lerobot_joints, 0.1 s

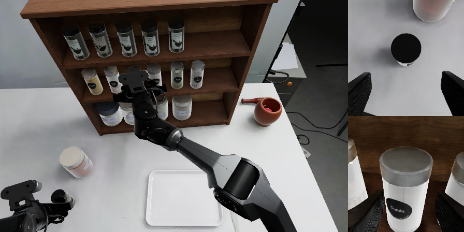R joints 57 131 -121 -70 40 76, 511 94 283, 94 17 -28, 18 -98 1, 54. L joints 18 45 -28 7 51 -8, 169 359 142, 48 14 -87, 27 -96 -1, 74. Camera 9 -3 778, 58 -2 -81, -6 -100 -2
{"right_j1.pos": 56.6, "right_j2.pos": 130.7, "right_j3.pos": -121.0, "right_j4.pos": -69.8, "right_j5.pos": 40.2, "right_j6.pos": 76.3, "right_grip.pos": 54, "left_j1.pos": 18.3, "left_j2.pos": 45.0, "left_j3.pos": -27.7, "left_j4.pos": 7.4, "left_j5.pos": 50.7, "left_j6.pos": -8.4, "left_grip.pos": 74}

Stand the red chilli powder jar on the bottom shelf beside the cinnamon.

{"right_j1.pos": 58.7, "right_j2.pos": 125.3, "right_j3.pos": -112.8, "right_j4.pos": -73.9, "right_j5.pos": 40.5, "right_j6.pos": 81.8, "right_grip.pos": 54, "left_j1.pos": 18.3, "left_j2.pos": 45.0, "left_j3.pos": -27.7, "left_j4.pos": 7.4, "left_j5.pos": 50.7, "left_j6.pos": -8.4, "left_grip.pos": 74}
